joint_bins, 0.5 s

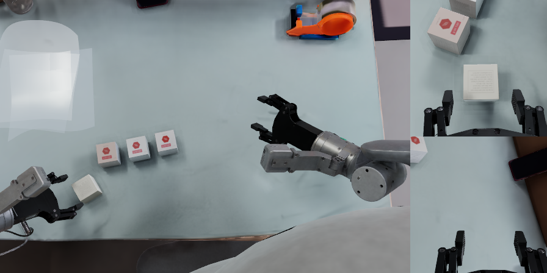R joints 49 64 -106 -113 13 10 -25, 383 -121 167, 71 54 -45, 67 -31 68, 53. L joints -63 71 121 -81 -49 -22 -31, 325 302 75, 26 -66 -70, -93 -36 0, 63. Camera 137 48 985, 27 -6 -96, -21 -98 0

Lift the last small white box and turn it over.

128 128 128 128 128 128 128 198 140 110 129 144 123 122 137 233
